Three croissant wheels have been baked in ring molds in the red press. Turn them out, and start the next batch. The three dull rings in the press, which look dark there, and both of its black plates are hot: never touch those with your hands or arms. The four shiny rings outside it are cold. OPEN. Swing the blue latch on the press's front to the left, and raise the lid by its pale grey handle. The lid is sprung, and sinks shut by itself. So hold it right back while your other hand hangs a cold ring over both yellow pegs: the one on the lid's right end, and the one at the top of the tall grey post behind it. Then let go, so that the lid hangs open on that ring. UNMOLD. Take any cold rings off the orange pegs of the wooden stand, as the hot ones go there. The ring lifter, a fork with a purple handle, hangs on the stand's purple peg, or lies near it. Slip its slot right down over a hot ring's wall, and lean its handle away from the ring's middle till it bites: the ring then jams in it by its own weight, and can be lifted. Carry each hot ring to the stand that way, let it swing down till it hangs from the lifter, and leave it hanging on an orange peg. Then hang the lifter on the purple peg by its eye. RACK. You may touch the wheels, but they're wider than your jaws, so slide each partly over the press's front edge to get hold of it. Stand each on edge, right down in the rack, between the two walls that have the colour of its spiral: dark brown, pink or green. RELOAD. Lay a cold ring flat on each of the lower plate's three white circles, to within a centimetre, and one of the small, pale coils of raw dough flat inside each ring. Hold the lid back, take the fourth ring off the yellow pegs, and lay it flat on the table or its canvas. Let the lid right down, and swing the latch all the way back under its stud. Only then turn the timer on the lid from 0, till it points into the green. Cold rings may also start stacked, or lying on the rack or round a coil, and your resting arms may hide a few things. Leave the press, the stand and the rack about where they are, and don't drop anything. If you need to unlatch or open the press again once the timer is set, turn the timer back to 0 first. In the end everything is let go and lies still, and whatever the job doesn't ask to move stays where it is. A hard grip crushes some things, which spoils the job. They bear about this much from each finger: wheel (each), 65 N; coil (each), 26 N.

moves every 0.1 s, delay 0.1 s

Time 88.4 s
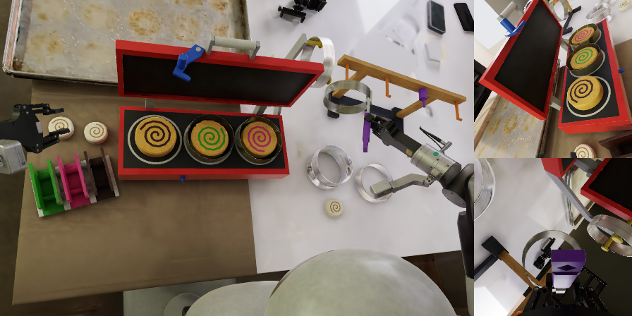C565 R636663347452549573436424510026e682640221 L458665323568547557526557422034e425639208

R499509505e501499506
R499502502
hold
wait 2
R500500506
R501501512
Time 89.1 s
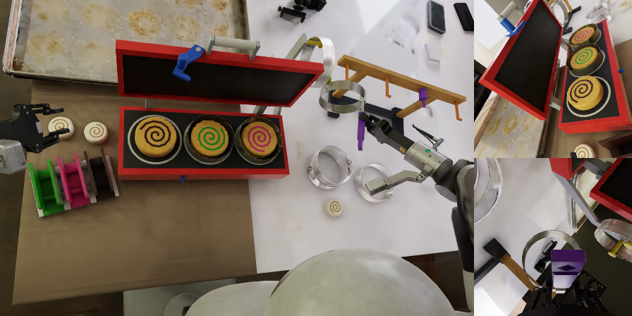C565 R636664350452550572436424510026e683640225 L458665323568547557526557422034e425639208

R501501512
R501501512
R502501514
R501501513
R501501512
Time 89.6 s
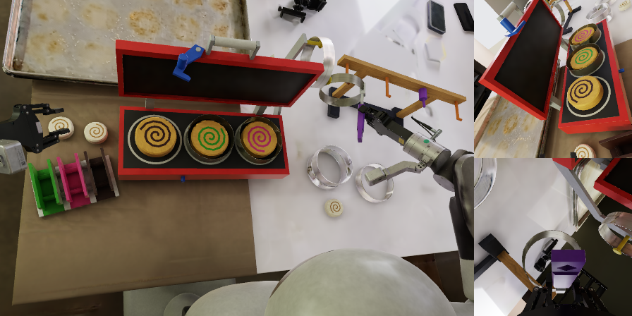C565 R637665355452550572436424510026e683640231 L458665323568547557526557422034e425639208

R501501513
R501501512
R501503512
R502504513
R500508509
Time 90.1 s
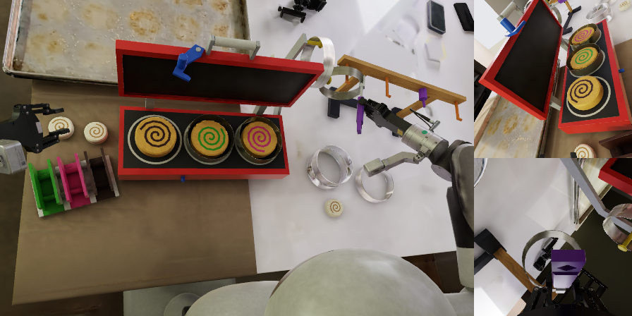C565 R638666362452550572436424509026e682641236 L458665323568547557526557422034e425639208

R499511503
R500513501
R501513500
R501508501498500495490
R502503503497499490490
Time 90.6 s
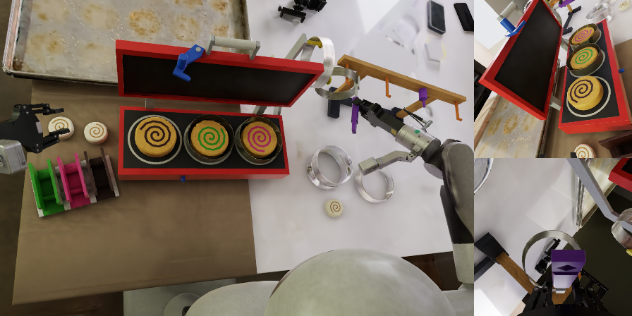C565 R638672363454554571432428511026e682642239 L458665323568547557526557422034e425639208

R499496505497498488490
R499496505497499488490
R498495501498499490490
R498496497498499493490
R497497492499499497490
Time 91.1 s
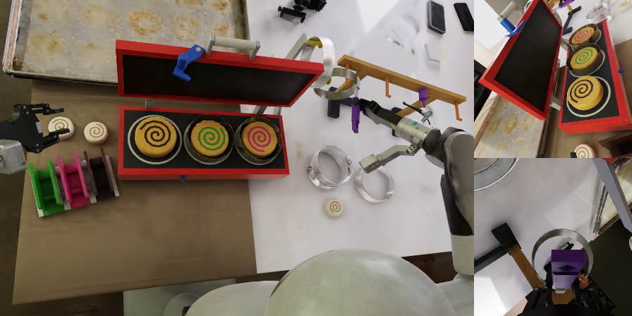C565 R638671363463564567420441513026e681642242 L458665323568547557526557422034e425639208

R495498488
R498499486
R500500487
R501500491
R501500492
